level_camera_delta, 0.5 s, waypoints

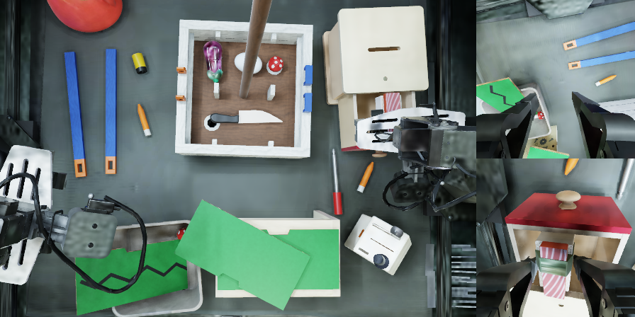R 286 602 93, 16 95 27, -98 18 -5, 40. L -240 493 -47, 0 100 0, 18 0 98, 42. Camera 701, 3 100 3, 100 -3 0

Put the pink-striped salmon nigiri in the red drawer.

R501518500501501499460 L500500500500500500501
